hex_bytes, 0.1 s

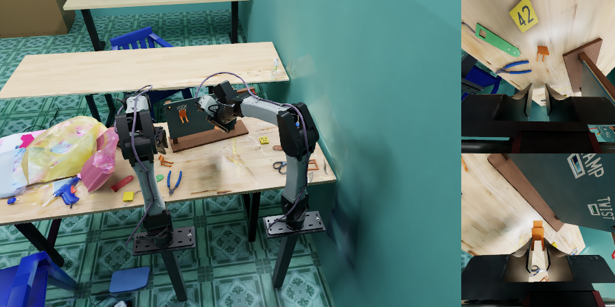R -30 810 933, -38 76 52, 41 -37 83, 23. L -271 861 858, 8 99 8, 14 -9 99, 27. Camera 974, 0 72 70, 100 0 0

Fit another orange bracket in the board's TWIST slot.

8328CA7D17C781A940E387FE7EF88284D7ED82661D
